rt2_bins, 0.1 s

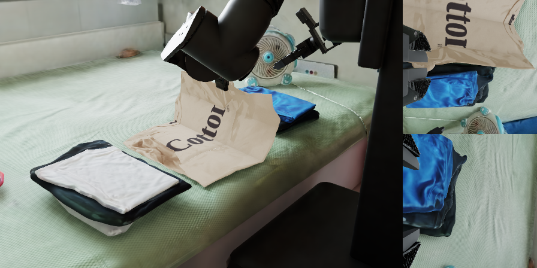R 377 -340 175, 79 21 -58, 26 -96 0, 82. L 321 19 204, 34 -65 -68, -4 -73 68, 9. Camera -411 969 527, 61 -69 -38, -75 -66 -1

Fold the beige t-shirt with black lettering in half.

0 128 128 128 128 128 128 0 128 131 127 125 128 128 255
